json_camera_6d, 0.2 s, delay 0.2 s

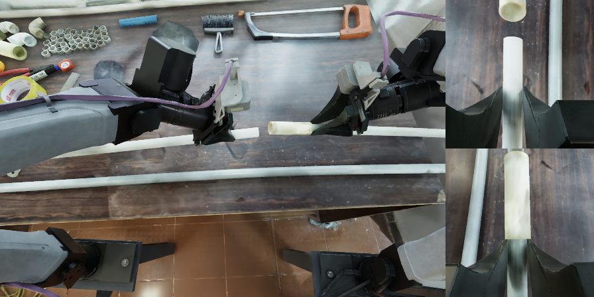R 202 -47 495, -89 22 39, -6 -92 38, 21. L 18 -34 492, 84 16 51, 7 91 -40, 21. Camera 540, -3 -37 -93
{"right": {"position": [0.202, -0.047, 0.495], "rotation": [-0.448, -0.309, -0.839, -0.064, -0.925, 0.375], "gripper": 0.021}, "left": {"position": [0.018, -0.034, 0.492], "rotation": [0.532, -0.375, -0.759, 0.073, 0.913, -0.401], "gripper": 0.021}}

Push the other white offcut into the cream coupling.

{"right": {"position": [0.202, -0.048, 0.495], "rotation": [-0.447, -0.310, -0.839, -0.063, -0.925, 0.375], "gripper": 0.000}, "left": {"position": [0.031, -0.041, 0.475], "rotation": [0.497, -0.356, -0.791, 0.059, 0.924, -0.379], "gripper": 0.000}}
